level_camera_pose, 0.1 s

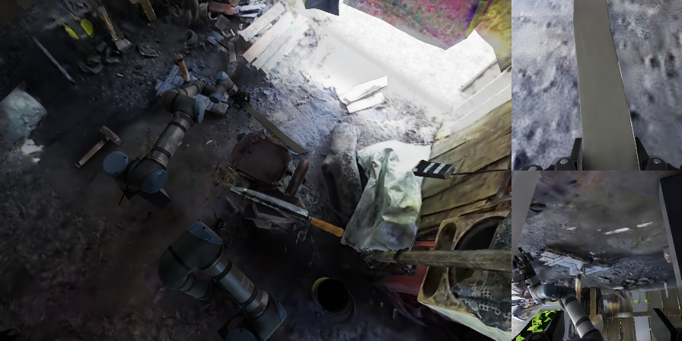R -238 1521 245, -31 51 80, -93 0 -36, 79. L -57 1907 1062, 52 81 -26, -70 24 -67, 48. Camera 1946, 0 95 31, 100 0 0
R441880311469551580407500464079 L486977516552581474430524433048

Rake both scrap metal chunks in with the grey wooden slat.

R441880311469550580407499464079 L481976515549582470424524440008
